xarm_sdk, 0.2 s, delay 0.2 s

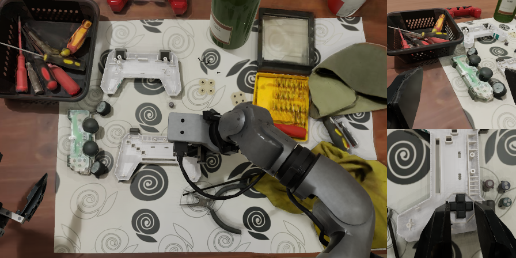R 291 25 26, -8 57 -82, 100 1 -9, 22. L 225 286 122, 89 -34 -29, -35 -94 4, 80. Camera 163 5 812, 20 1 -98, 4 -100 0
right.set_servo_cartesian([290.6, 24.6, 25.8, -173.7, -34.6, 87.1])
right.set_gripper_position(230)
left.set_servo_cartesian([224.5, 286.5, 122.5, 171.3, -73.2, -12.1])
left.set_gripper_position(850)

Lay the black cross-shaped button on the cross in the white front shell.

right.set_servo_cartesian([289.0, 23.4, 22.7, -173.7, -34.4, 87.3])
right.set_gripper_position(185)
